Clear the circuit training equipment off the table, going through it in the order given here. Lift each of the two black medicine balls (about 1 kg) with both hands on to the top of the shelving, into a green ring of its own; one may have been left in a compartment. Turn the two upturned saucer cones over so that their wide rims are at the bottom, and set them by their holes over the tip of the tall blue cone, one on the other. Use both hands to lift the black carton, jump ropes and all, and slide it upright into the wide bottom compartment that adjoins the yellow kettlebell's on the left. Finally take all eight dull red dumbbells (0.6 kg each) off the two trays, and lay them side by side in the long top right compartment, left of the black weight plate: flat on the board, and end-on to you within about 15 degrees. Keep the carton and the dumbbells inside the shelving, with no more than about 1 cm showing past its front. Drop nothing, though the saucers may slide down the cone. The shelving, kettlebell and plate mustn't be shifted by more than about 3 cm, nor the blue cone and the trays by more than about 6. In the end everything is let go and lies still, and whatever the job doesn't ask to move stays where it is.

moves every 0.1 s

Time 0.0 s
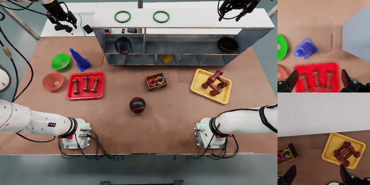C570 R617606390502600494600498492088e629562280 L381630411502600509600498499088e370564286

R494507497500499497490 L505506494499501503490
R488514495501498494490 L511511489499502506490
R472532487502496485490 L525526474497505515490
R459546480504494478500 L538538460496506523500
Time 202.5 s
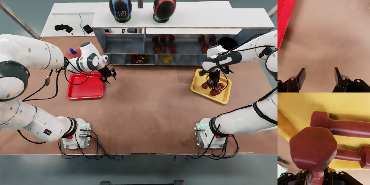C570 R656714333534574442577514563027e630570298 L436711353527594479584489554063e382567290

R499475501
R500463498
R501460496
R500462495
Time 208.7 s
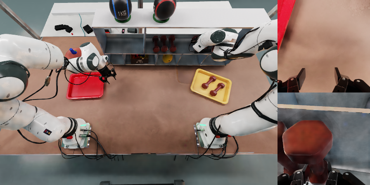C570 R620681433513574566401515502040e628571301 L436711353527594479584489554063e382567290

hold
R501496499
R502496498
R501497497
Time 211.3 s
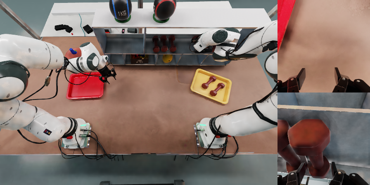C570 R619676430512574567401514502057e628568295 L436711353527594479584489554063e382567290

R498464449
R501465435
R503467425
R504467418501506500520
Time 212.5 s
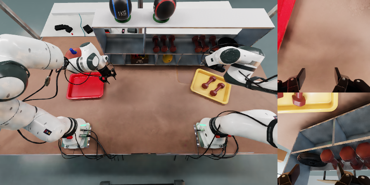C570 R643663379548568555418513555076e634561244 L436711353527594479584489554063e382567290

R531584488490523499500
R518588480489519497500
R510587472489517496500
R502579462490514496500
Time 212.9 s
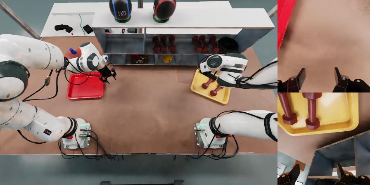C570 R651687368560571536432522570076e631560260 L436711353527594479584489554063e382567290

R496572453491511496500
R498564459493507497500
R502558468495505498500
R505546486497503499500
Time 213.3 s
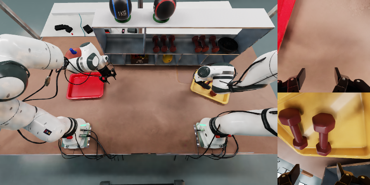C570 R652703356565571527438529573076e628561272 L436711353527594479584489554063e382567290

R507537498498502500500
R504526505
R502517509
R500511511
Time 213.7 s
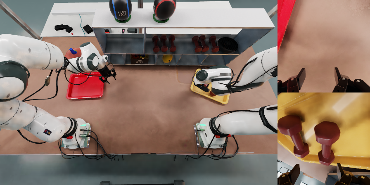C570 R654710352566570525440531574076e628562279 L436711353527594479584489554063e382567290

R498509511
R498508510
R498509510
R498509508
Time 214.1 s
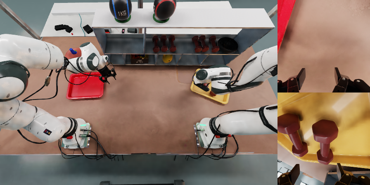C570 R654710354566570525440530574076e628562280 L436711353527594479584489554063e382567290

R498509506
R498507503
R499504501
hold
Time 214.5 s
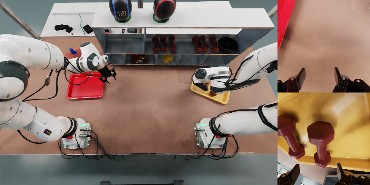C570 R653713355566571524440530574076e628564284 L436711353527594479584489554063e382567290

R499498499
R499496499
R500496499
R500496499
R500496499
R500496499
R500496499
R500496499
R500496499
R500496499
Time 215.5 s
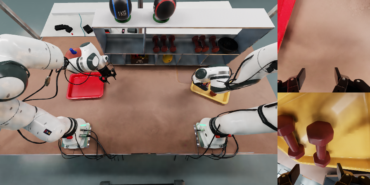C570 R653713356565572525440530574077e628564284 L436711353527594479584489554063e382567290

R500497498
R500499497
R500500496
R500500497
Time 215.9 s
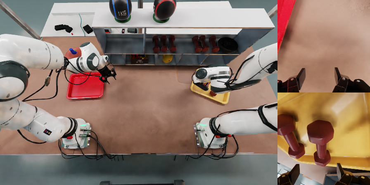C570 R653712355565571525440530574077e628563283 L436711353527594479584489554063e382567290

hold
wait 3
R501505501
R503509501
R508520503
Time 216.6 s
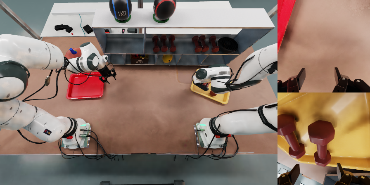C570 R653712355565571526439530573077e628563283 L436711353527594479584489554063e382567290

R513531504
R516538505
R518542505498503500500
R517540509498503500500
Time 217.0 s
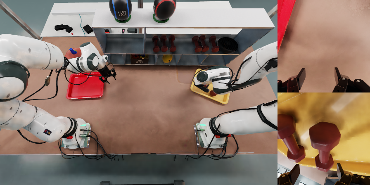C570 R658717355566571526439530573077e628565288 L436711353527594479584489554063e382567290

R515537512499503501500
R511531513
R509527511
R506521509
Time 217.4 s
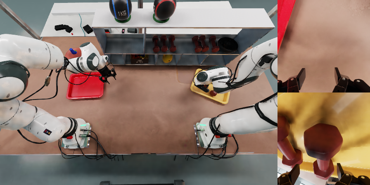C570 R661722356566571525439530573077e629568295 L436711353527594479584489554063e382567290

R504518508
R503516507
R502515506
R502515506
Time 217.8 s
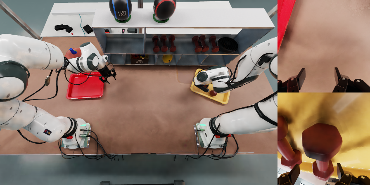C570 R661723357566571525439530574077e629569296 L436711353527594479584489554063e382567290

R502515506
R503515505499501500460
R502513502499501500460
R501510499499501500460
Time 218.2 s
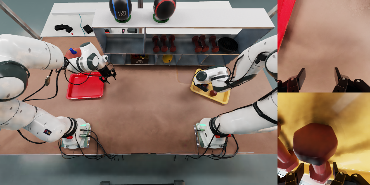C570 R662726358566571525440530574053e629570299 L436711353527594479584489554063e382567290

R500506498499500500460
R500500499499500500460
R500497499500500500464
R499495500500500500474
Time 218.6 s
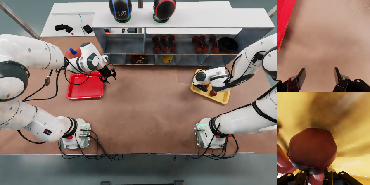C570 R662728358566571524440530574027e629572301 L436711353527594479584489554063e382567290

R499495500500500500474
R499495500500500500474
R499495500
R499495500
R499495500
R499495500
R499490500
R499485500
R499473500
R501460499
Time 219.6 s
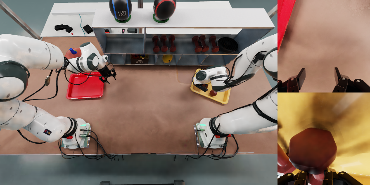C570 R661727358565572523440530575027e629571301 L436711353527594479584489554063e382567290

R503458498
R504459495
R504470492
R505480490
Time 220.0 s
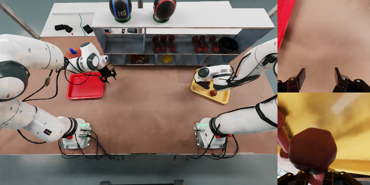C570 R660718360565572524440529574027e630567292 L436711353527594479584489554063e382567290

R505487491
R505491492
R505492494
R505491495
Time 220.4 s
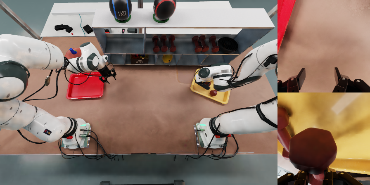C570 R660717359565572524440529574027e630566290 L436711353527594479584489554063e382567290

R505491496
R504491497
R504493497
R503496498
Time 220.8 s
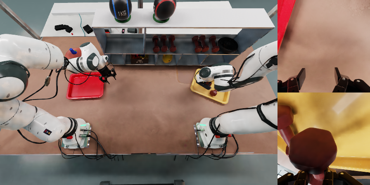C570 R661715358565572524440530574027e630565288 L436711353527594479584489554063e382567290

R502498499
R500501501
R500502502
R499502502
R499502502
R493496506500497500490
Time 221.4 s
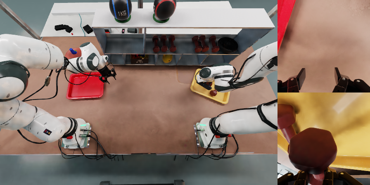C570 R662715357566571524440530574027e630565287 L436711353527594479584489554063e382567290

R486490510500494500490
R468474521501487500490
R451459531501481500490
R437446540502475501490
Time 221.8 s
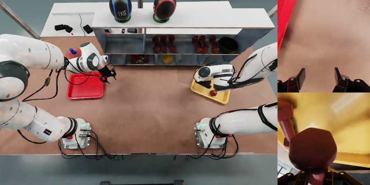C570 R655709362563571530432533566027e629563282 L436711353527594479584489554063e382567290

R430438543502472502490
R429435544502471502490
R430435543502472501490
R430437543502472501490
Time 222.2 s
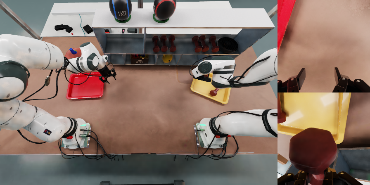C570 R635691375552572547416532544027e628560268 L436711353527594479584489554063e382567290

R429439544502472501490
R428441545501471502490
R428441546501471502490
R435448550501474502490
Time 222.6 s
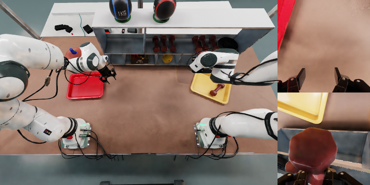C570 R616674386536572559407531518027e629559261 L436711353527594479584489554063e382567290

R441456553502477501490
R458478561502484501490
R472499569501490502490
R482521577499495502490
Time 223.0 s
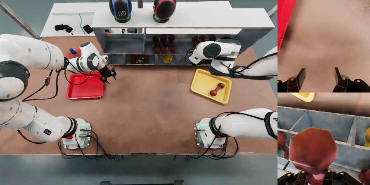C570 R606663397527570566405532506027e629559262 L436711353527594479584489554063e382567290

R487535585498496502490
R489539588499497501490
R490538587500497501490
R490533577501497501490
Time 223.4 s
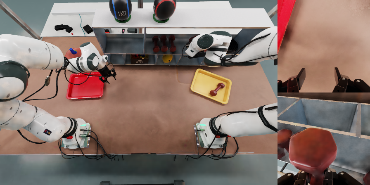C570 R606671417527572564405531505027e625564283 L436711353527594479584489554063e382567290

R490528568501497501490
R491524553501496501490
R492523541501496501490
R493522530502497502490
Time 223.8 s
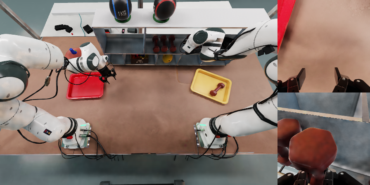C570 R605676428527572564405532504027e623568295 L436711353527594479584489554063e382567290

R493521522502497502490
R493518518502497502490
R493516516502498502490
R493513515502499503514
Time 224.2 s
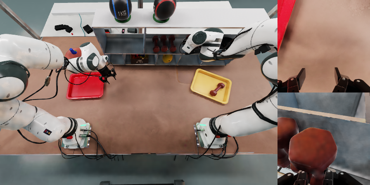C570 R605678430527572564406533503027e623570297 L436711353527594479584489554063e382567290

R493512515502499503513
R493512515502499503513
R493513514502499503508
R496518509
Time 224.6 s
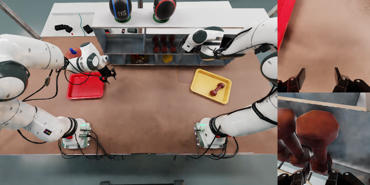C570 R604675433525570567405532503040e623570298 L436711353527594479584489554063e382567290

R497523504
R498521502
R498514501
R499504500
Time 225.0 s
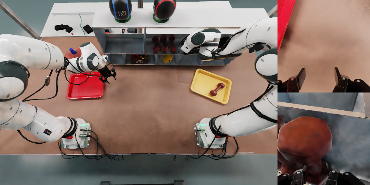C570 R604682434524572566405530502040e622572302 L436711353527594479584489554063e382567290

R500498499
R499496497
R499496497
R499496497
R499496497
R499496497
R499496497
R499496497
R499496497
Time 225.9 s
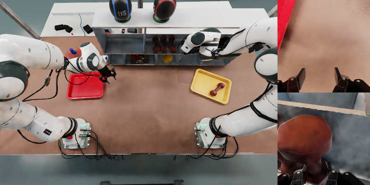C570 R604681434524571566405530502040e622573302 L436711353527594479584489554063e382567290

R500498497
R500499496
R501501496
R501501496
R501501497
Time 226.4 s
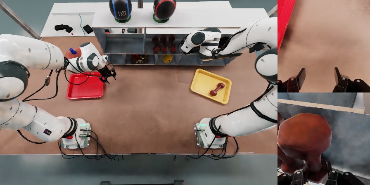C570 R603681434524571566405530502040e622572301 L436711353527594479584489554063e382567290

R501502497
R501502498
R502502498
R501502499
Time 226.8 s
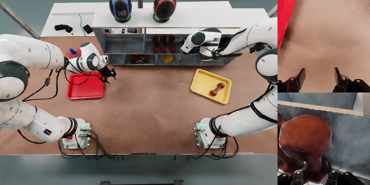C570 R603681434524571566405530502040e622572301 L436711353527594479584489554063e382567290

R501502500
hold
hold
R500497497500500500527
R499493493500500500527
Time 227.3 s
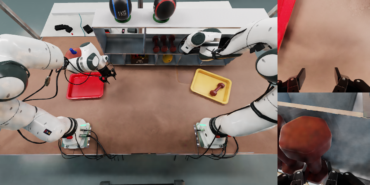C570 R603681433524571566405530502046e622572300 L436711353527594479584489554063e382567290

R496482484500500500526
R493471475500501500514
R496463461
R499459448
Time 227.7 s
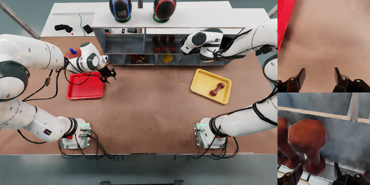C570 R601676429523571566404529502067e623569296 L436711353527594479584489554063e382567290

R506461435
R512464426
R525474426498510502510
R535483429498519506510
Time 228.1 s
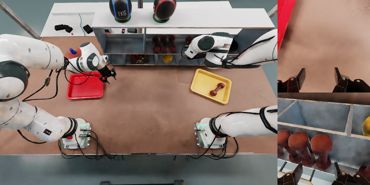C570 R603666408526572565404528507071e626561275 L436711353527594479584489554063e382567290

R546496438498531510510
R552506447499539514500
R555513453500545517500
R555516458500548518500
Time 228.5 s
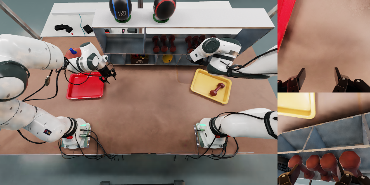C570 R619669390540576551412517544077e629560263 L436711353527594479584489554063e382567290

R556517461501549518500
R555516462502550517500
R553515462503550515500
R551515461503550514500
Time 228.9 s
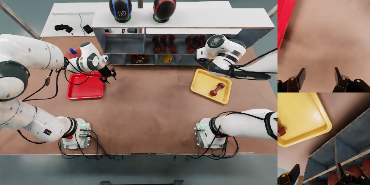C570 R637676377549582528444506582077e630559261 L436711353527594479584489554063e382567290

R547514461502551514500
R544514462502551513500
R540514463502551512500
R537515465502552510500
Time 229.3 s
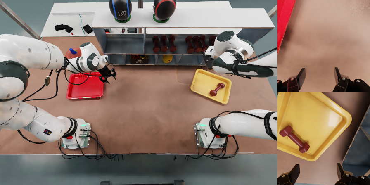C570 R651681363548588502493501600077e632559261 L436711353527594479584489554063e382567290

R534517466501552509500
R533519468501552508500
R529521472499553507500
R527522475498553506500
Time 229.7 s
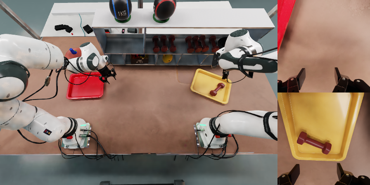C570 R661686348537591479545502589077e633560263 L436711353527594479584489554063e382567290

R524522480497553505500
R523521484496553504500
R521520489495553504500
R521519492494553504500
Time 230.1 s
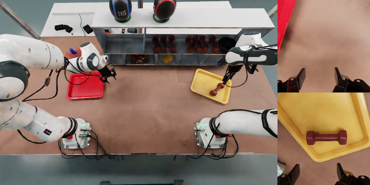C570 R667692337517590461584508554077e635560270 L436711353527594479584489554063e382567290

R519519497493553503500
R518519501491553502500
R517519506490553502500
R517519509489553502500
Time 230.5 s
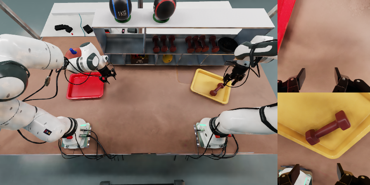C570 R670697331490587451599513502077e639563280 L436711353527594479584489554063e382567290

R517519517488552502500
R518518523487552503500
R518519530486550503500
R519520534485549504500
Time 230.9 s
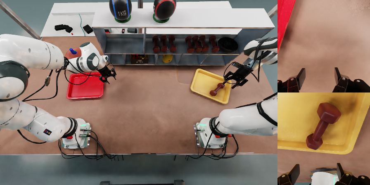C570 R672701333461579453586513450077e645568292 L436711353527594479584489554063e382567290

R514527530487541503500
R509534524490532502500
R504534517494520501500
R501530512497511500500
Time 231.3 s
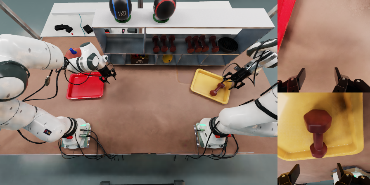C570 R672709334444572458567508426077e650575302 L436711353527594479584489554063e382567290

R504520514499506499500
R507512517501505498500e507508508
R509508518502504497500e506505505
R510506519503504497500
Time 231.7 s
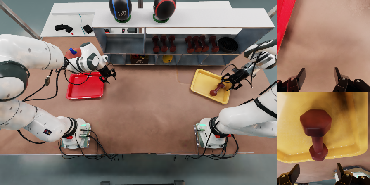C570 R670711334443571458565507424077e651576304 L436711353527594479584489554063e382567290

R511506517503503498500
R512505516503503498500
R509504514503503498500
R506505510
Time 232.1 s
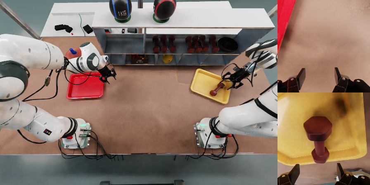C570 R673711337444573461563508423077e652576304 L436711353527594479584489554063e382567290

R503505505
R500505502
R499503501
R499502500
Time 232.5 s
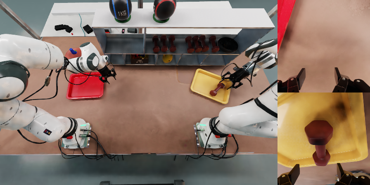C570 R673713338444573462563508423077e652577305 L436711353527594479584489554063e382567290

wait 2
R500498500
R500498500
R500498499
R500498499
R500498499
R500498499
R500498499
R500498499
R500498499
R500498499
R500498499
R498502498
R497507497
R493518495
R490529493
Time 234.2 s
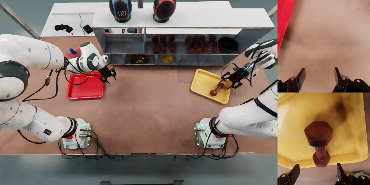C570 R673714338444573462562508422077e653578305 L436711353527594479584489554063e382567290

R486534490
R484536489
R484533489
R485529490
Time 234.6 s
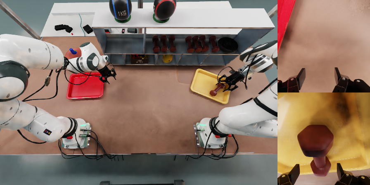C570 R670722336444573462561507421077e653579307 L436711353527594479584489554063e382567290

R487522492
R489517493
R492512495
R494510496
